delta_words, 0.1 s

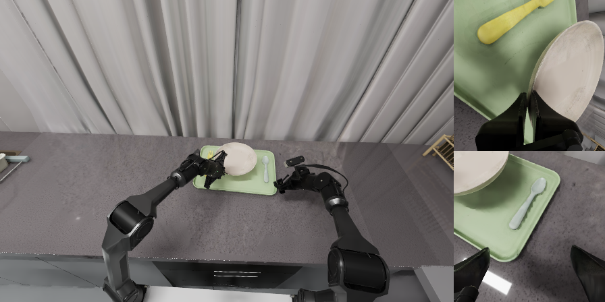R 260 691 492, -27 74 61, 92 0 40, 99. L -4 710 541, 37 80 48, 46 -61 65, 5. Camera 787, 1 73 68, 100 -2 0

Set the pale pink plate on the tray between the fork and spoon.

R left 4 up 15 away 9 tipaway 3 cw 3 tipleft 4 L right 11 up 10 away 2 tipaway 1 tipright 2 close 5
